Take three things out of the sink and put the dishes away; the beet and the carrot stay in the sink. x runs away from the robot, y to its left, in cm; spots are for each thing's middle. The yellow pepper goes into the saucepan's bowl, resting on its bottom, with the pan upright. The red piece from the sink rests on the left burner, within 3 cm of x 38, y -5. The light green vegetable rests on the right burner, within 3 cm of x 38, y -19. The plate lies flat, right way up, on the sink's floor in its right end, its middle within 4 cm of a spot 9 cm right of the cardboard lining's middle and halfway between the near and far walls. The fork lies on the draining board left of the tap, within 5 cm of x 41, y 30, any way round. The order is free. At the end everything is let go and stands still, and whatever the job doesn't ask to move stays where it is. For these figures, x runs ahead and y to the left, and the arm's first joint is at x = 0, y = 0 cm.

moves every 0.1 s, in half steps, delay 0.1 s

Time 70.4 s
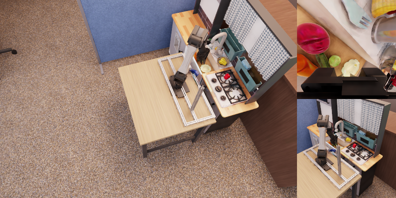C563 R611845508544588480574453452022

R486468489511450495500
R485470492512450497500
R483472493513448496507
R482474495516448497507
R480476492516448497508
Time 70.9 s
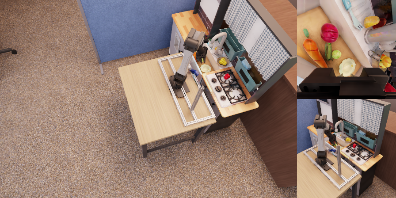C563 R609839505553585505581451468028

R482478491516446497500
R486482489519448498508
R490484489520448499505
R494486487522448500507
R494486492525446501500
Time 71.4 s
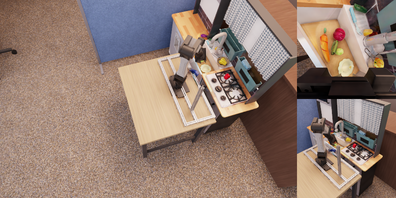C563 R608835501552579532586450485039

R496486497529446504507
R496488502529446506505
R495488509534446510500
R493488514537446513500
R491488522539446517500
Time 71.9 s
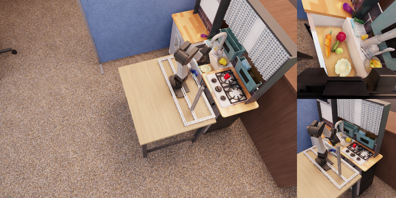C563 R612834496539572557589455496046

R488488530540448519500
R485492538538450524500
R491490542539452526500
R504482549541456525500
R509480551541460525500
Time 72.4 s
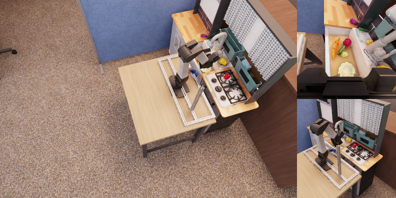C563 R612836496512564576596472508046

R507490552542464527500
R509498551542466527500
R505508544536472520500
R506508537532478511500
R506506531528484507500
